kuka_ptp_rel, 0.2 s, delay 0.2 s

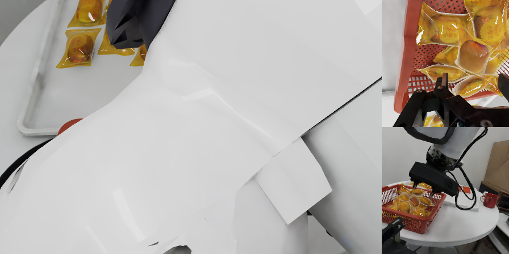R joints -92 37 61 -156 12 170 -70, 396 -46 139, 23 52 -82, -45 80 38, 69. Camera -97 -209 855, 61 21 -76, 19 -97 -12

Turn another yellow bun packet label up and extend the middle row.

PTP_REL {A1 0.00, A2 -0.05, A3 0.09, A4 -0.06, A5 0.23, A6 0.05, A7 -0.08}
GRIP(69.2)
